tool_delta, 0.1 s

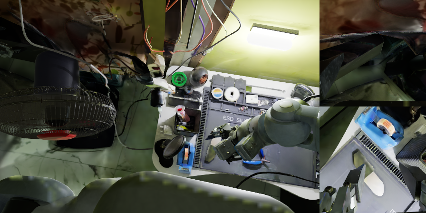R 163 879 94, -39 92 -5, -59 -21 78, 49. L -451 813 419, 39 82 42, 74 0 -68, 101. Camera 974, 0 97 24, 100 0 0

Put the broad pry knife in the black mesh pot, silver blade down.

R504488507508488485501
